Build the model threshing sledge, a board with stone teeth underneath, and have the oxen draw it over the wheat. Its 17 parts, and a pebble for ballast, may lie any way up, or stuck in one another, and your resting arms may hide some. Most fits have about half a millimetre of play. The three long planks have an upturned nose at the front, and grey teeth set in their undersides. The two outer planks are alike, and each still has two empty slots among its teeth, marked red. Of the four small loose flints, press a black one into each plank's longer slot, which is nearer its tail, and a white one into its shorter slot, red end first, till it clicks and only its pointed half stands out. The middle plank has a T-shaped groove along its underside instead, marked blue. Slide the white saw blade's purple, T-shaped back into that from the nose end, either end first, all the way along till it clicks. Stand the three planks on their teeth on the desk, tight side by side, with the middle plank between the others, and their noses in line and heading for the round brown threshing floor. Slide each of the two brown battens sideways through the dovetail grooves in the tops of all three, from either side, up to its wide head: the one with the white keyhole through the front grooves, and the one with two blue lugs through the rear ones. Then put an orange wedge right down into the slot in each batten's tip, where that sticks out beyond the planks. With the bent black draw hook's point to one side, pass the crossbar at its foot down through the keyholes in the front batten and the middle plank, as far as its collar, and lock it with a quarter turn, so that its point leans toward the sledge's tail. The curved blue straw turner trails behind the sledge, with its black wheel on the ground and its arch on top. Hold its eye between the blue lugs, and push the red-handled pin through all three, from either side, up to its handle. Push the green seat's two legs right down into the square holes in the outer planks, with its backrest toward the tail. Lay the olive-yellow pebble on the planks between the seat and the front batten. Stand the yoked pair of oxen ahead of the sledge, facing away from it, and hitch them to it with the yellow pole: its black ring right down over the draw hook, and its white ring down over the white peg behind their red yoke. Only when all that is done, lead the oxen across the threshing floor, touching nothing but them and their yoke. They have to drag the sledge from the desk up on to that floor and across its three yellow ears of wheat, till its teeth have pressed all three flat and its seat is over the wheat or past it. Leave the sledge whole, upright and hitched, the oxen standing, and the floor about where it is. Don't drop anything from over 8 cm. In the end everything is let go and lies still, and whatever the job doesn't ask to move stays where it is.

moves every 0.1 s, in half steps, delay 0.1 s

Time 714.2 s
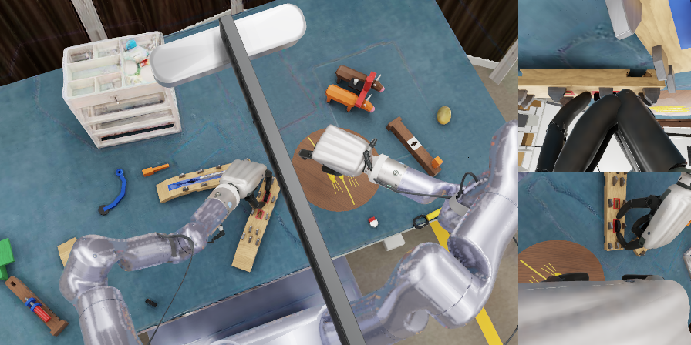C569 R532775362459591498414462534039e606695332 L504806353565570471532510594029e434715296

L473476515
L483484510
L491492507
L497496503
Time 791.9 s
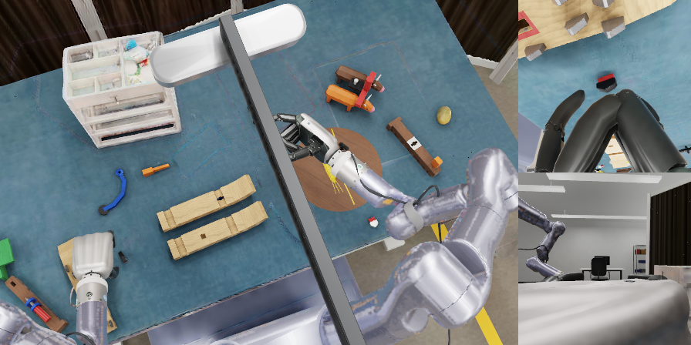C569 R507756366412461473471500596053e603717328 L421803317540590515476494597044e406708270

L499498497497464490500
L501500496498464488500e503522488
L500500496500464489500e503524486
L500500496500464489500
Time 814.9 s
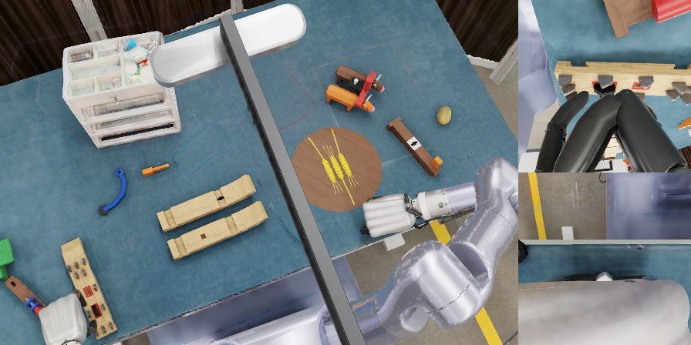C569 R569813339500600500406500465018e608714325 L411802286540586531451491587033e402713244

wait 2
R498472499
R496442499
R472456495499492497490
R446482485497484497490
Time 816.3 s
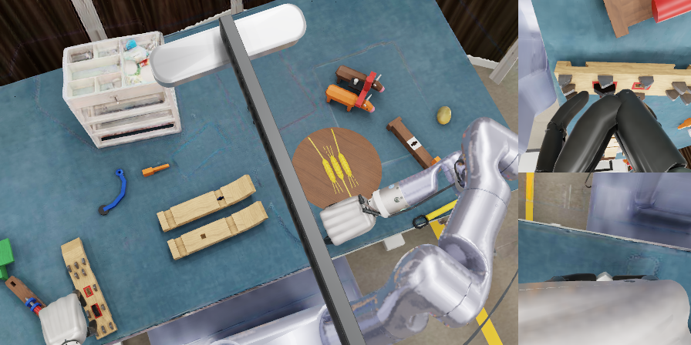C569 R542804330504600494415500447018e597701337 L411802286540586531451491587033e402713244

R455502484498492499490
R456502487499494502490
R444504480500492500490
R427500473497490501490
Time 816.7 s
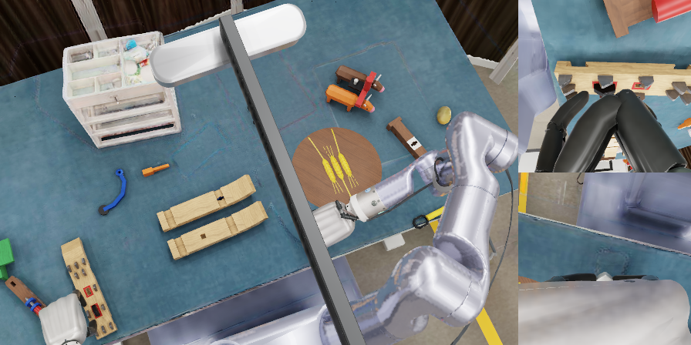C569 R531804327504600494419500442018e591701340 L411802286540586531451491587033e402713244

R455500484
R457502485499496502490
R444504478501494503490
R428500471500492504490
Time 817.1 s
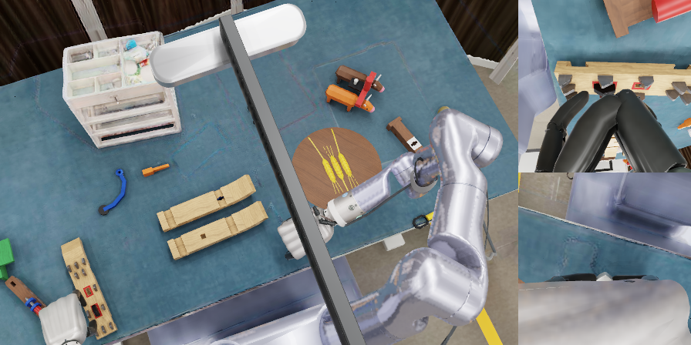C569 R520804323503600493421498439018e585702342 L411802286540586531451491587033e402713244

R455500482
R457500485499496502490
R444504480499494502490
R429500474499492504490
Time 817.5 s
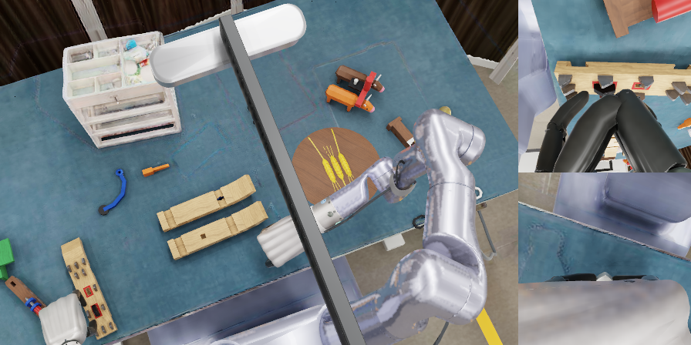C569 R507804318502600493424496435018e578705344 L411802286540586531451491587033e402713244

R457502485
R457502485501496503490
R443504481501494503490
R429500474500492504490
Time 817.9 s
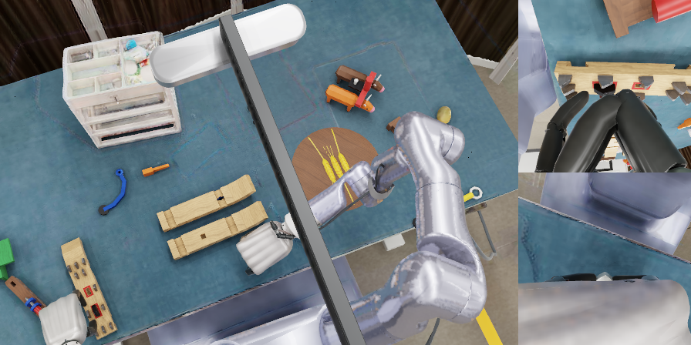C569 R498805315500600493426495433018e572707344 L411802286540586531451491587033e402713244

R455502484
R457502483500496500490
R444504480502494501490
R429500472501494503490
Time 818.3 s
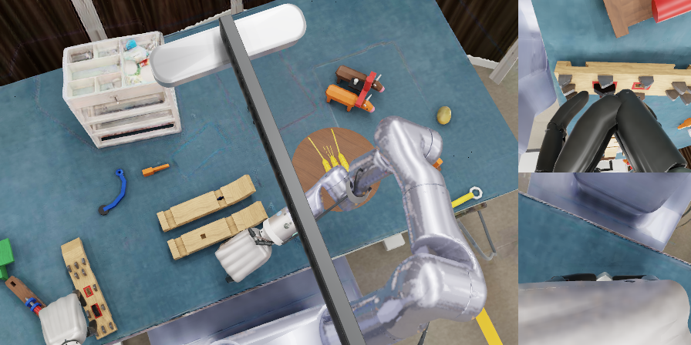C569 R487805311499600493429495430018e563710344 L411802286540586531451491587033e402713244

R458500481
R457500483502496501490
R442502477
R430498470504496501490
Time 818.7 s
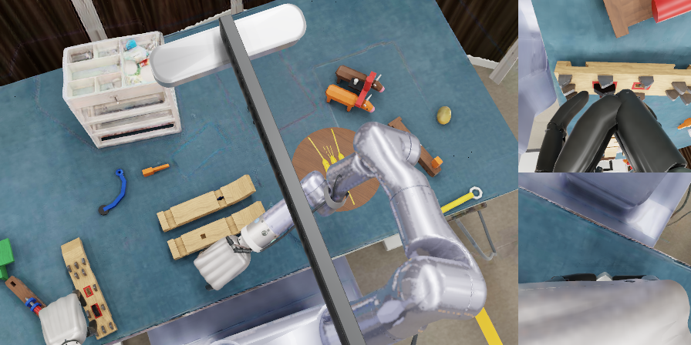C569 R476805307499600494430495428018e555712342 L411802286540586531451491587033e402713244

R458500481
R458502481503498499490
R444502478505498498490
R433498469
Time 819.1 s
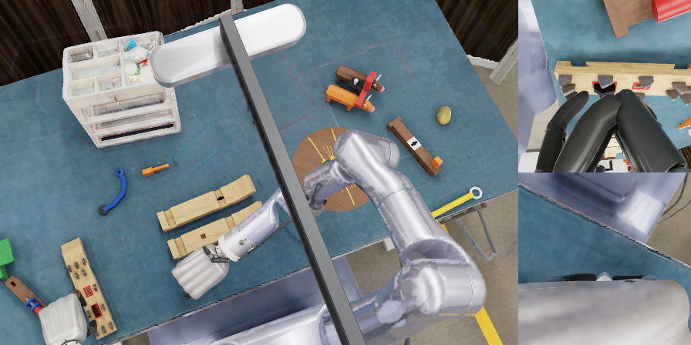C569 R465804303499600497431497427018e546713340 L411802286540586531451491587033e402713244

R457500478
R465504484504498500490
R463508485
R462506481
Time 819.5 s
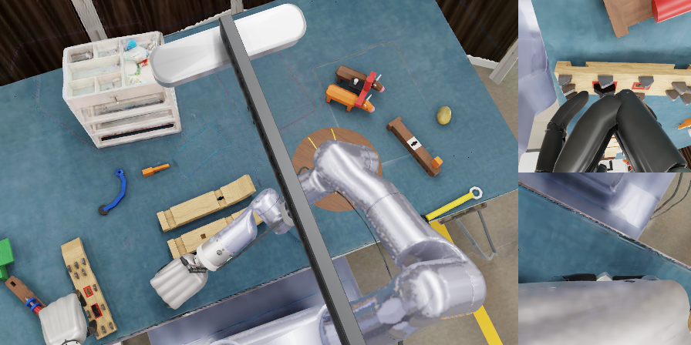C569 R456805299499600499432499427018e538713336 L411802286540586531451491587034e402713244

R470506484503498499490e463500479
R477504488e470498484
R491512494
R499518497
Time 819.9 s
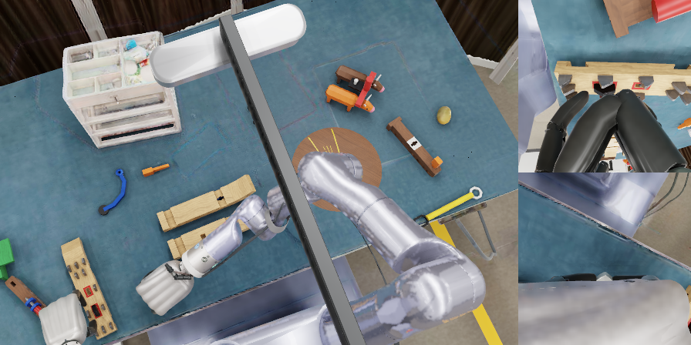C569 R451806297500600500432500427018e533714333 L411802286540586531451491587034e402713244

R501518496
R502518494
R503518497
R503518497
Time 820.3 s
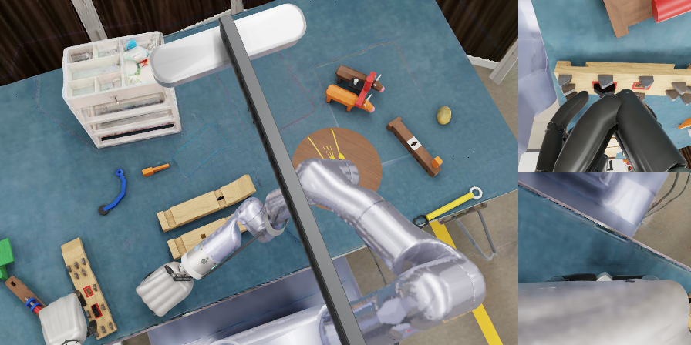C569 R451809297500600500432500426018e532716331 L411802286540586531451491587034e402713244

R503512499
R503506497
R503502499
R503502499
